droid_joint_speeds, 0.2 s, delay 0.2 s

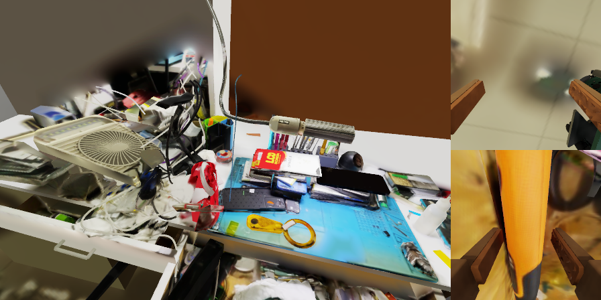R joints 59 95 95 111 32 7 -95, 388 -227 -64, -25 9 -96, 90 -34 -27, 40. L joints -85 -90 105 -103 18 47 -21, 236 419 -385, 15 0 -99, 2 -100 0, 72. Base. Camera 368 1 528, 82 0 -57, 0 -100 0

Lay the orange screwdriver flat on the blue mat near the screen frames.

[0.18, 0.06, -0.04, 0.00, 0.00, 0.24, 0.00, 0.79, 0.00, 0.00, 0.00, 0.00, 0.00, 0.00, 0.00, 0.00, 0.000, 0.000, 0.00]
